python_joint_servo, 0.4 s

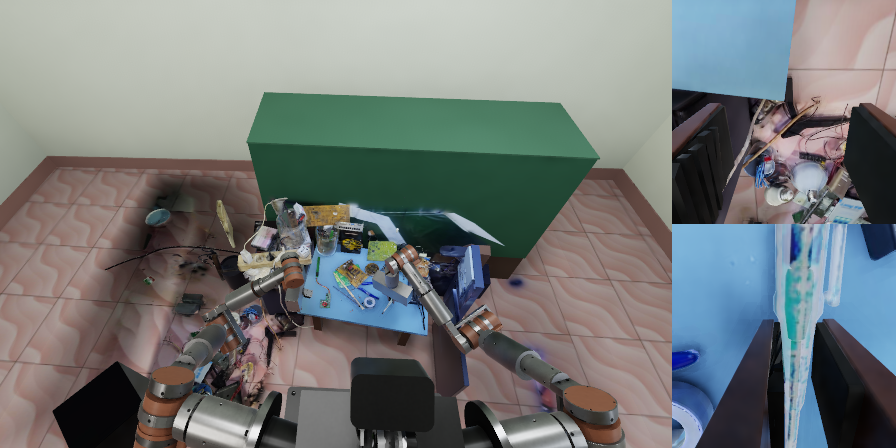R joints -47 96 68 -67 3 109 67, 496 -121 50, 9 -14 -99, -55 -83 7, 12. L joints -126 -78 138 -106 -40 116 20, 443 238 108, 0 -1 -100, -100 3 0, 44. Camera -93 63 1229, 63 4 -78, 5 -100 -1
right.servo_j([-0.813, 1.679, 1.182, -1.174, 0.055, 1.906, 1.164])
right.gripper.move(0.012)
left.servo_j([-2.198, -1.355, 2.408, -1.847, -0.691, 2.026, 0.351])
left.gripper.move(0.044)

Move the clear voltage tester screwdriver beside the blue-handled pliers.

right.servo_j([-0.743, 1.746, 1.230, -1.050, 0.007, 1.805, 1.260])
right.gripper.move(0.007)
